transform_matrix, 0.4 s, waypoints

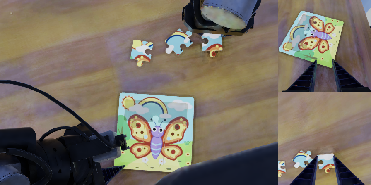R 400 -184 27, 13 -5 -99, -32 -95 0, 39. L 216 56 16, -2 -68 -73, -100 0 4, 39. Camera 149 33 888, 20 -5 -98, -26 -97 0
right matrix: 0.937 -0.324 0.133 0.400 -0.320 -0.946 -0.048 -0.184 0.141 0.003 -0.990 0.027; gripper: 0.039
left matrix: 0.027 -0.999 -0.023 0.216 -0.731 -0.004 -0.682 0.056 0.682 0.035 -0.731 0.016; gripper: 0.039

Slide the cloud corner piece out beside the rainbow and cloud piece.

right matrix: 0.933 -0.334 0.133 0.416 -0.330 -0.943 -0.053 -0.200 0.143 0.005 -0.990 0.022; gripper: 0.033
left matrix: 0.030 -0.999 -0.026 0.214 -0.743 -0.005 -0.670 0.061 0.669 0.039 -0.742 0.011
